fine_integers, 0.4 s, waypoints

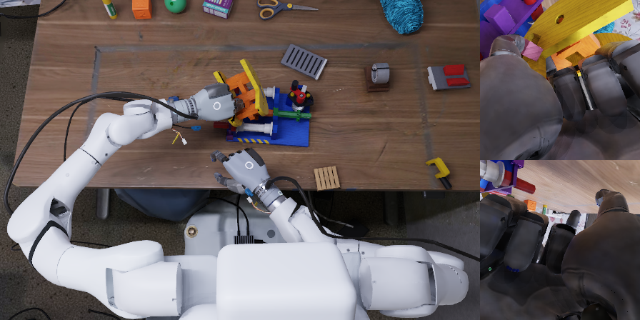R 325 111 109, 31 51 -80, -90 -12 -43, 29, tips -57 -149 230, -55 -185 229, -25 -142 130, -7 -151 124, 12 -154 121. L 504 74 133, 62 -17 -76, 22 -90 38, 28, tips -53 147 226, -54 185 227, -20 146 129, -1 148 123, 18 153 118. Camera -14 54 1279, 29 -1 -96, -2 -100 0
32499,11061,10889,-19757,15430,912,2940,-5725,-14867,22951,-5529,-18537,22924,-2532,-14185,13050,-699,-15051,12357,1219,-15445,12093,50434,7357,13308,26579,4830,8889,2811,-5300,14658,22639,-5423,18491,22717,-2039,14556,12909,-99,14847,12332,1814,15319,11844

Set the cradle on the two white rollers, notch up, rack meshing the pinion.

32493,11077,10905,-19758,15431,910,3173,-5724,-14870,22950,-5507,-18473,22906,-2533,-14187,13048,-697,-15047,12361,1219,-15445,12092,51475,5654,13573,28111,1178,9649,0,-5299,14654,22641,-5421,18488,22716,-2039,14556,12908,-99,14847,12331,1814,15319,11843
